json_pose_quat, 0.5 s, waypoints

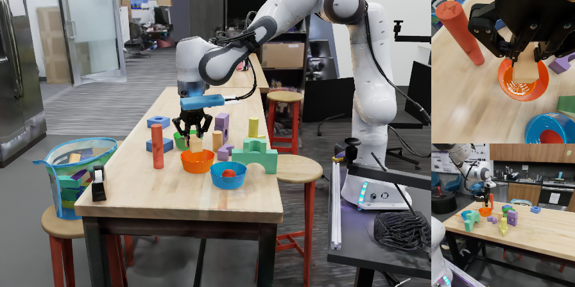R 569 98 96, -3 1 -100, -82 -58 1, 32. Camera 202 1276 569, 22 -91 -36, -97 -24 0
{"arm": {"position": [0.569, 0.098, 0.096], "rotation": [0.001, 0.888, -0.459, -0.014], "gripper": 0.032}}

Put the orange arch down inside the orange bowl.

{"arm": {"position": [0.553, 0.103, 0.085], "rotation": [0.003, 0.881, -0.473, -0.002], "gripper": 0.000}}
